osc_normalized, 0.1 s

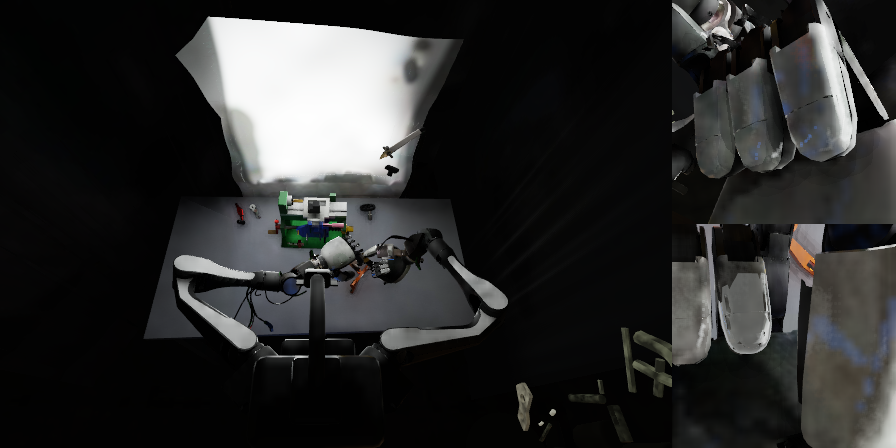R 342 -155 197, 57 79 -23, 43 -5 90, 11, tips 40 92 67, 42 55 71, 26 76 4, 40 74 -8, 53 73 -26. L 287 -118 230, -36 -77 -53, 63 -62 47, 26, tips 36 -99 70, 36 -47 72, 20 -73 12, 33 -72 -2, 47 -71 -16. Camera -172 -18 1301, 51 -3 -86, -1 -100 2

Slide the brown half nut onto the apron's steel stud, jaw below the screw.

[0.000, 0.000, 0.000, 0.000, 0.000, 0.000, 1.00, 0.000, 0.000, 0.000, 0.000, 0.000, 0.000, 0.000, 0.000, 0.000, 0.000, 0.000, 0.000, 0.000, 0.000, 0.000, 0.001, -0.003, -0.003, 0.000, 0.000, 0.000, 0.48, 0.000, 0.000, 0.000, 0.000, 0.000, 0.000, 0.000, 0.000, 0.000, 0.000, 0.000, 0.000, 0.000, 0.000, 0.000]
